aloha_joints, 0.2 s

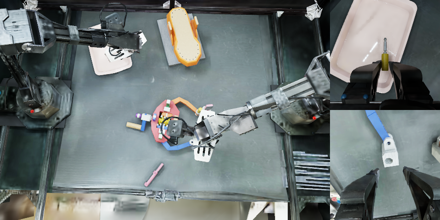R joints 21 11 10 -1 68 31, -143 -108 92, 1 -1 -100, 99 -15 1, 37. L joints 20 13 22 31 67 -122, 207 192 47, 39 33 -86, 60 -80 -4, 12. Camera -284 22 937, 28 0 -96, 2 -100 1
[0.358, 0.228, 0.388, 0.537, 1.173, -2.135, 0.17, 0.362, 0.195, 0.179, -0.012, 1.188, 0.539, 0.54]

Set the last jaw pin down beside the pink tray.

[0.280, 0.248, 0.335, 0.563, 1.127, -2.033, 0.00, 0.362, 0.195, 0.179, -0.012, 1.188, 0.539, 0.53]
